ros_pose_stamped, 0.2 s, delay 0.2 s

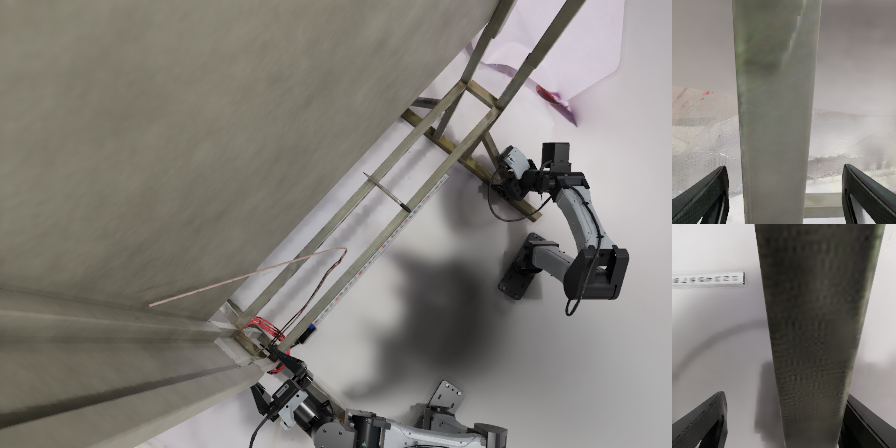R 199 -399 95, 58 -1 -81, -12 -99 -8, 62. L 427 345 453, 98 -17 10, -18 -98 4, 63. Camera 334 236 1385, 13 -20 -97, -83 -56 0
right_pose: {position: {x: 0.1988, y: -0.3989, z: 0.0946}, orientation: {x: -0.949, y: 0.070, z: -0.305, w: 0.019}}
right_gripper: {position: 0.0617}
left_pose: {position: {x: 0.4272, y: 0.3447, z: 0.4535}, orientation: {x: 0.668, y: -0.044, z: 0.738, w: 0.080}}
left_gripper: {position: 0.0634}

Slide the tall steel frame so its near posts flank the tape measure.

right_pose: {position: {x: 0.1677, y: -0.4086, z: 0.1544}, orientation: {x: -0.953, y: 0.069, z: -0.295, w: -0.019}}
right_gripper: {position: 0.0638}
left_pose: {position: {x: 0.3825, y: 0.3563, z: 0.4515}, orientation: {x: 0.667, y: -0.044, z: 0.742, w: 0.052}}
left_gripper: {position: 0.0636}
